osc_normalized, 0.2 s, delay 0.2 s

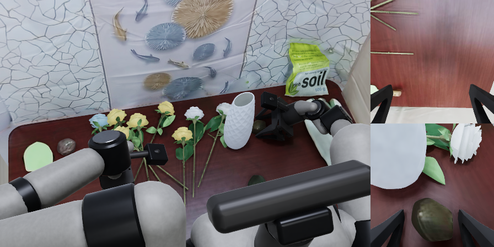R 478 -247 13, 26 70 -67, 94 -35 -1, 62. L 302 181 224, -1 1 -100, -100 2 1, 89. Camera -166 165 1138, 53 -15 -83, -28 -96 0

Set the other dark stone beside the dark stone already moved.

[-0.005, 0.007, -0.003, 0.001, 0.000, 0.008, -0.01, 0.000, 0.000, 0.000, 0.000, 0.000, 0.000, -0.98]
